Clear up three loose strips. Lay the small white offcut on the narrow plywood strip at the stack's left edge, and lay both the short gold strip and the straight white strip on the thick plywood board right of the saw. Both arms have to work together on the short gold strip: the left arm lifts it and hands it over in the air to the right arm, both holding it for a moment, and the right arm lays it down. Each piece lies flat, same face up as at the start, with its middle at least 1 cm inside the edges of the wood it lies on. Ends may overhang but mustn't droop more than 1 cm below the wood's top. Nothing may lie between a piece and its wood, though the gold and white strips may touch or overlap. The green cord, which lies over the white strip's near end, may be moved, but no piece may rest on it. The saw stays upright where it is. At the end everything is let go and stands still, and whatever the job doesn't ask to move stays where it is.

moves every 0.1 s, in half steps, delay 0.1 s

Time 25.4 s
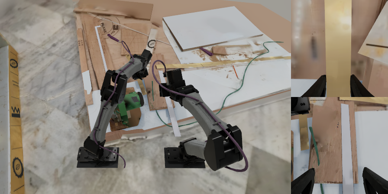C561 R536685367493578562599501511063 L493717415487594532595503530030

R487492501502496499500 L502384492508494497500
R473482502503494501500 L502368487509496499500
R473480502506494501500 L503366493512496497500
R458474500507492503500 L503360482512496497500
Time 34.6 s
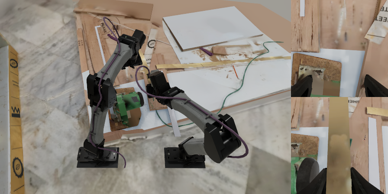C561 R516686368482571568597502523028 L481676402485593533595504532067

R577520445493524497490 L429470504513504499500
R570524445493522497490 L424468507515504498500
R566532440492520498490 L420472505513506499500
R556544435491518496490 L417470507514506500508
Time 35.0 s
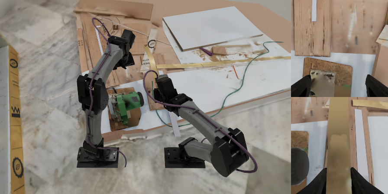C561 R526686361489571570599502514028 L469675402484592535595504532069

R543552433492516498490 L415470508514508500508
R536562428491512496490 L416474505514508500505
R525570426493510497490 L423480505513508502500
R520572426493508497490 L431488507510508501500
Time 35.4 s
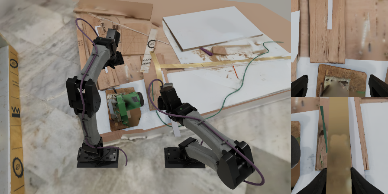C561 R531692351492572569600503509028 L455674402484591537595504532076

R517564436496508498490 L449490508508510502500
R516566443496510498490 L462494507507508500500
R516572446497510499490 L472492503507508500500
R516564457497510499490 L482490502507506500500
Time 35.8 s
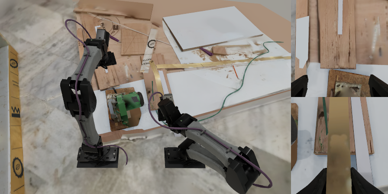C561 R531702341492573568599502510028 L446675403484591538595504530076

R515564472498512497490 L488484500507504500500
R510556486501512497490 L494480499507504500500
R509552492501510497490 L499480498507502500500
R510552494501508497490 L496480498509500499500
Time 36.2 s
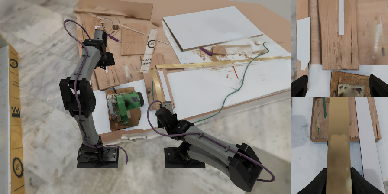C561 R531711336493575566600501509028 L444676404484591538596505528076

R507540500503508501490 L496480498509500499500
R506532501506506501490 L496480498509500499500
R504526502506506501490 L497482499506500499500
R506522501506506501490 L498488501
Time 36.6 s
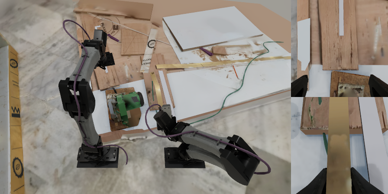C561 R532718335495576565600500508029 L444674403485590540596504528076

R507522500503506501490
R511520498503506501490
R511520498
R511522495
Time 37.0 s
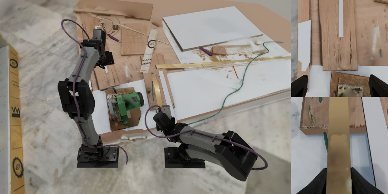C561 R531721336494575566600501507029 L444673403485590541596503528076

R513520494
R513514494
R513510494501504497517
R515510493500504496517
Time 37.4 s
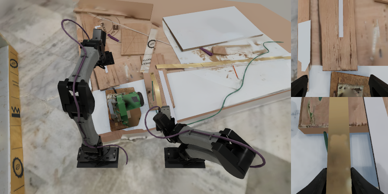C561 R531722336494574567600502507029 L444673403485590541596503528076

R516512492500504496514
R518514491499504494500
R515512491497504495500
R510508494
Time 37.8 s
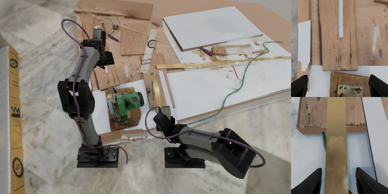C561 R531722336495574567600502506044 L444673403485590541596503528076

R507506496
R507506496
R506506494
R504504495
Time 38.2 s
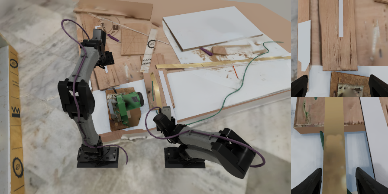C561 R532723336496574567600501505044 L444673403485590541596503528076

R503504498
hold
hold
hold
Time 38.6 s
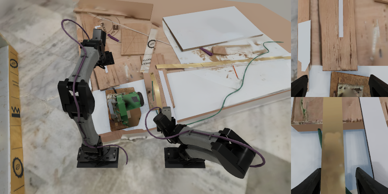C561 R533723335497575567600500505044 L444673403485590541596503528076

R493470507505498504500
R484440512508498509500
R484418512508498509500
R487406513507498507500
R501402513
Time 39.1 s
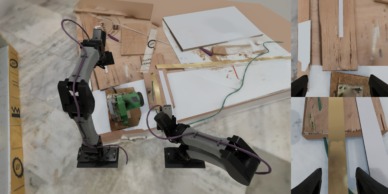C561 R531718336494572569600504505044 L444673403485590541596503528076

R514400515497496495500
R521400534495494491512
R520404547491488489512
R518404555492484491513
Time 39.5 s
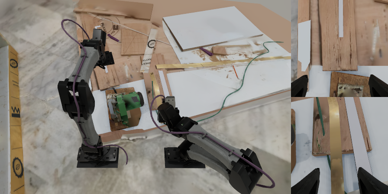C561 R532701341494569572600506502050 L444673403485590541596503528076

R510404557493480493507
R501408551497478495509
R498414546499476498506
R494444532497478499505
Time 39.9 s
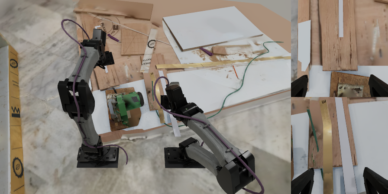C561 R538685352497572569600501503066 L444673403485590541596503528076

R494472520492482498500
R488490507493484500500
R488488503496488500500
R490480504502492503500
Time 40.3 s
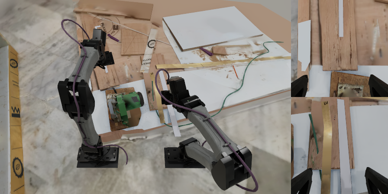C561 R539683355495576565600499508069 L444673403485590541596503528076

R491474508505494504500
R489474509506494506500
R490474511508494505500
R492476510507496503500
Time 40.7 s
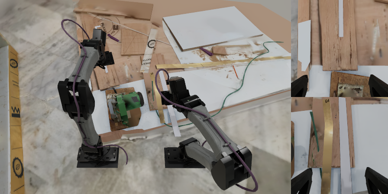C561 R538683355494576564600500510069 L444673403485590541596503528076

R494484506
R496490505
R499496503
hold
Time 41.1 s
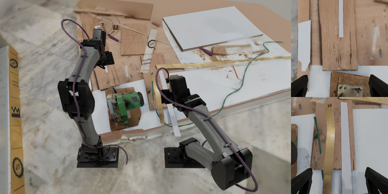C561 R538680355492575566599500511069 L444673403485590541596503528076

hold
hold
hold
hold
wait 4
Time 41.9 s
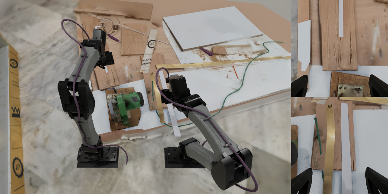C561 R537680356492575566599501511069 L444673403485590541596503528076

hold
hold
hold
hold
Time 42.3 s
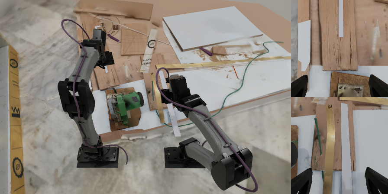C561 R537680356492575566599501511069 L444673403485590541596503528076

done
